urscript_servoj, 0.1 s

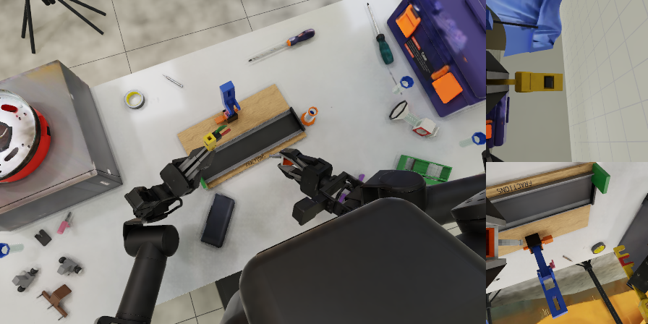R joints -3 -66 74 -148 16 50 -24, 251 -105 184, 77 42 -49, 61 -24 75, 34. L joints 6 32 -31 -87 44 -41 -56, 323 75 260, 30 -88 38, -95 -32 2, 6. Camera 158 49 893, 18 -7 -98, -36 -93 0
servoj([-0.0573, -1.1595, 1.2889, -2.5844, 0.2799, 0.8751, -0.4156]) # right
rq_move(174) # right
servoj([0.1069, 0.5579, -0.5371, -1.5255, 0.7678, -0.7167, -0.9687]) # left
rq_move(240) # left

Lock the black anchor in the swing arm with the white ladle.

servoj([0.0383, -1.2531, 1.3103, -2.6027, 0.3633, 0.9480, -0.6345]) # right
rq_move(255) # right
servoj([0.0175, 0.4187, -0.5143, -1.3792, 0.4892, -0.9080, -0.9109]) # left
rq_move(255) # left
